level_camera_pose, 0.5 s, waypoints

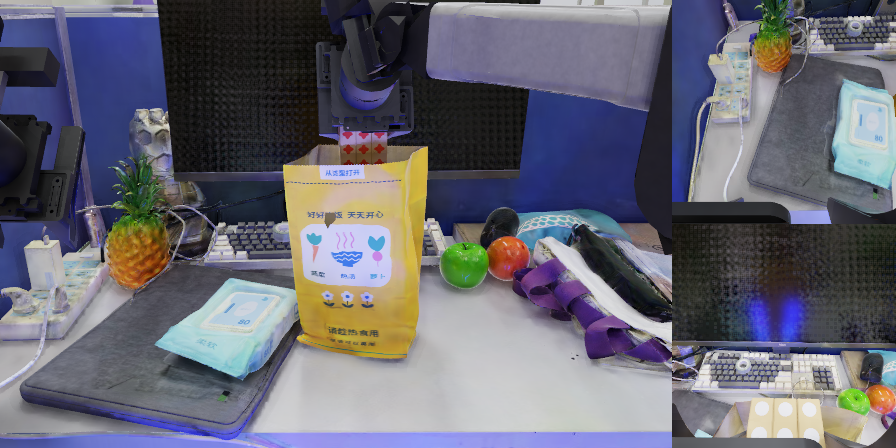R 32 147 715, -2 32 95, 100 -3 3, 54. L -305 220 543, -1 66 76, 100 1 0, 72. Camera 450, 0 35 94, 100 0 0
R508537429498532595600497503054 L424555386499566576600501500072

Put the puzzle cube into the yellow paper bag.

R508537429498532595600497503074 L424555386499566575600501500073
